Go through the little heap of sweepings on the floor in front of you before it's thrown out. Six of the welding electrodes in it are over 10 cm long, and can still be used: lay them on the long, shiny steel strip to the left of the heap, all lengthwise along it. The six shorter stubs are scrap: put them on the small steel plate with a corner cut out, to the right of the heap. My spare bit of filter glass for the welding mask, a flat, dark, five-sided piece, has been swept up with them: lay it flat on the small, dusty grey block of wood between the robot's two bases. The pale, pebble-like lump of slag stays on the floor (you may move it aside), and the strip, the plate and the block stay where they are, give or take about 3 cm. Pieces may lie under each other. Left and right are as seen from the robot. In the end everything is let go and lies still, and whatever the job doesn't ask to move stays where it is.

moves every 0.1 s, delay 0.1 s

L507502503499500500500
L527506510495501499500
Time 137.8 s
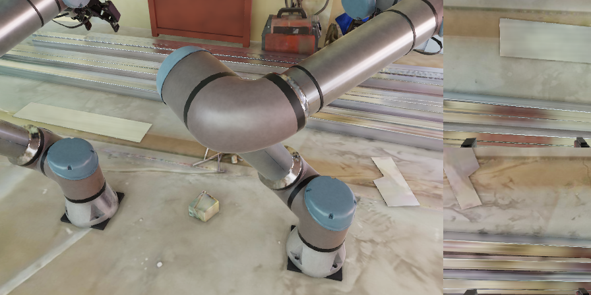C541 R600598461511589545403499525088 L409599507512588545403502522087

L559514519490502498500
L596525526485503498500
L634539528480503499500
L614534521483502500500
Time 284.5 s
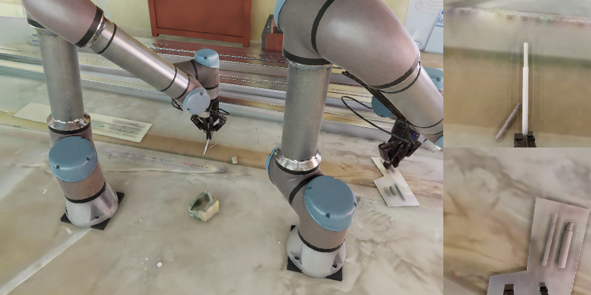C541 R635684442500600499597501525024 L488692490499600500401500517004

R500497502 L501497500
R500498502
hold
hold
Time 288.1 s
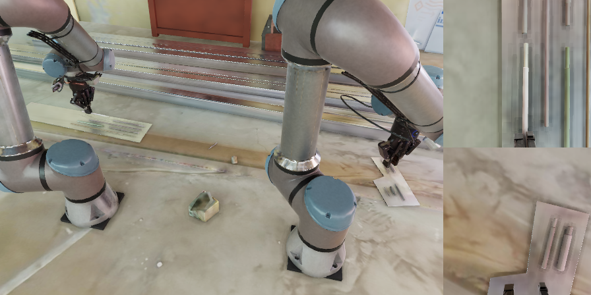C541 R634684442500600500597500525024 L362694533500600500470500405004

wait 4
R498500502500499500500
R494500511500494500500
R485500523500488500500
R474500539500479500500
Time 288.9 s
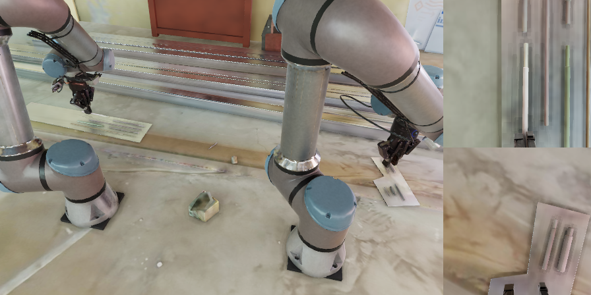C541 R634684444500600499596500528024 L362694533500600500470500405004

R461500554500471500500
R447500568500462500500
R431501578500455500500
R413502585501448500500
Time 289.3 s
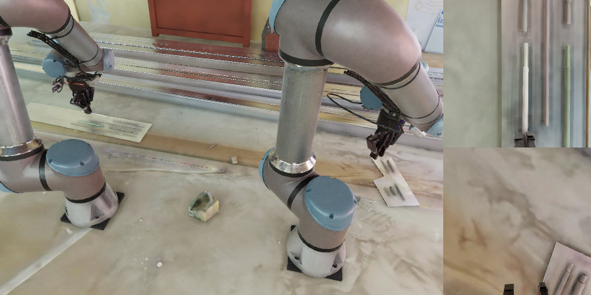C541 R624684457500600499586500551024 L362694533500600500470500405004

R395502588501443500500
R414502568501455500500
R401503566500452500500
R386504562500449500500
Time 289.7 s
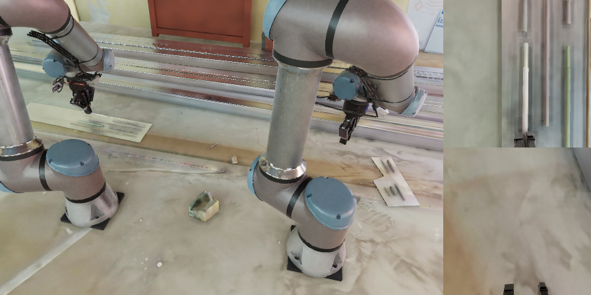C541 R602684477500600500557500582024 L362694533500600500470500405004

R407503547500459500500
R389504545500453500500
R373505539500449500500
R396504529500459500500
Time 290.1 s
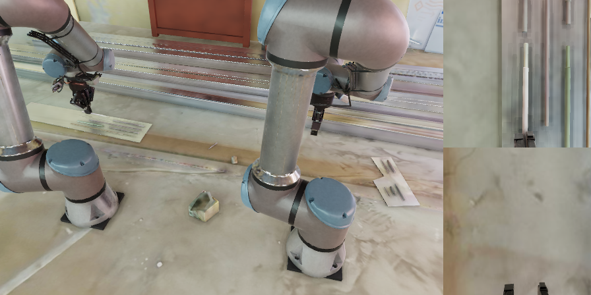C541 R577685489500600500521500598024 L362694533500600500470500405004

R380505524500454500500
R369506516500452500500
R394505510500461500500
R383506502500458500500
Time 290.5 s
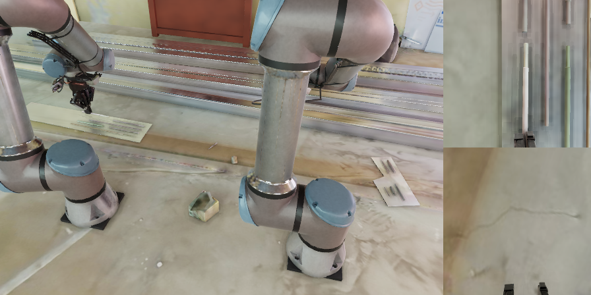C541 R547686495500600500483500598024 L362694533500600500470500405004

R379507494500457500500
R373507486500455500500
R401506486500465500500
R406506481501467500500
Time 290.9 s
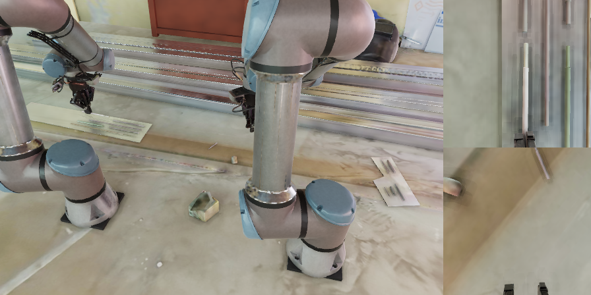C541 R519688494500600499450501586024 L362694533500600500470500405004

R417505479501471500500
R426505479501474500500
R441504482500479500500
R460503488500486500500
